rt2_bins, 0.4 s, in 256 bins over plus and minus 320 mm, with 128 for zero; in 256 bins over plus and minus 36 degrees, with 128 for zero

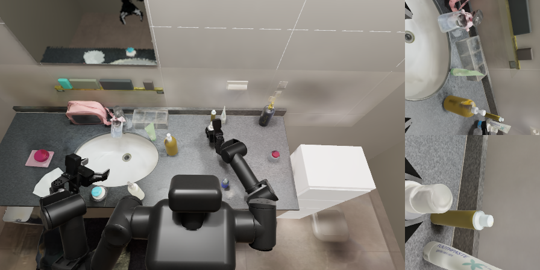R 602 -76 61, 81 22 -54, 24 -97 -2, 42. L 255 426 298, 75 -31 -58, -39 -92 -1, 107. Camera -96 -19 1235, 48 0 -87, 3 -100 2

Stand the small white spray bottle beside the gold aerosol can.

0 145 145 131 125 127 121 187 128 128 128 128 128 128 0
